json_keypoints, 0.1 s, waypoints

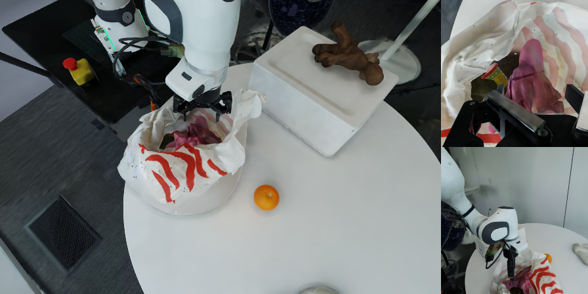R 459 -93 126, -11 -9 -99, 69 71 -14, 88. Camera 723 -310 614, -30 34 -89, 75 66 0
{"arm": {"points": [472.4, -81.7, 244.4, 421.5, -131.1, 133.5, 496.1, -54.3, 117.9]}}

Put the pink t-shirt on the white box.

{"arm": {"points": [468.9, -85.9, 211.1, 422.3, -138.6, 99.9, 492.9, -58.5, 84.6]}}
